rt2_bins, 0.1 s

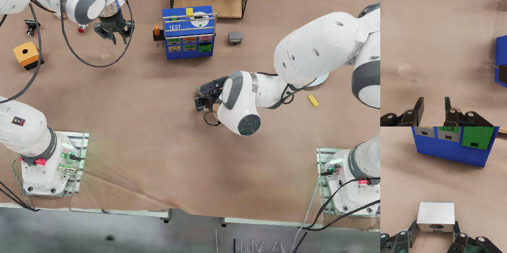R 252 -12 18, 61 32 -72, 47 -88 0, 51. L 390 309 142, 0 0 -100, 15 -99 0, 29. Camera -250 19 1061, 34 2 -94, 6 -100 0

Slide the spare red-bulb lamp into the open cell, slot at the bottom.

0 128 128 128 128 128 128 221 128 128 128 128 128 128 164
